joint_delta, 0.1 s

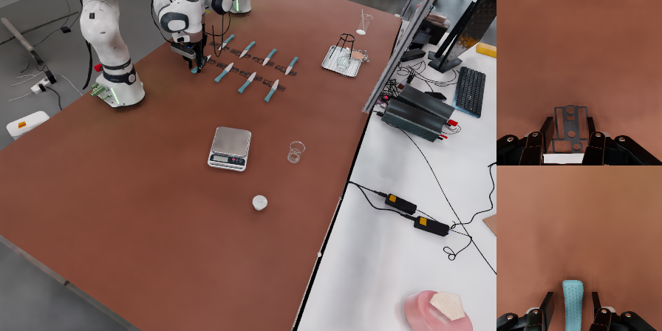R joints 40 9 29 -163 17 173 139, 125 -190 18, -8 8 -99, -100 -2 8, 46. L joints -47 43 -37 -112 42 143 68, 72 -75 12, 0 -3 -100, -1 100 -3, 42. Camera 866 -1163 848, -21 55 -81, 88 46 8

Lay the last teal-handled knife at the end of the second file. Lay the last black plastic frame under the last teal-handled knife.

R503493498497498494504501 L500500500500500500500460
